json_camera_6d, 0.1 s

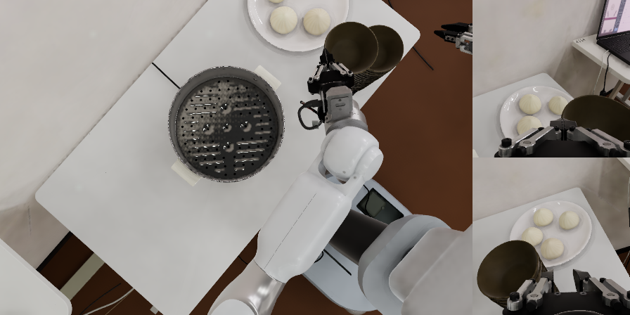R 477 -295 896, -56 -42 72, 77 -58 26, 27. L 196 -233 853, 3 -78 62, 97 -13 -21, 3. Camera 1201, 0 -6 -100
{"right": {"position": [0.477, -0.295, 0.896], "rotation": [-0.307, -0.702, -0.643, 0.771, -0.579, 0.264], "gripper": 0.027}, "left": {"position": [0.196, -0.233, 0.853], "rotation": [-0.248, -0.606, -0.755, 0.968, -0.130, -0.213], "gripper": 0.003}}

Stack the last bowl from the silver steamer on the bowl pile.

{"right": {"position": [0.477, -0.295, 0.897], "rotation": [-0.307, -0.702, -0.643, 0.772, -0.579, 0.263], "gripper": 0.028}, "left": {"position": [0.211, -0.240, 0.853], "rotation": [-0.228, -0.616, -0.754, 0.972, -0.095, -0.216], "gripper": 0.000}}
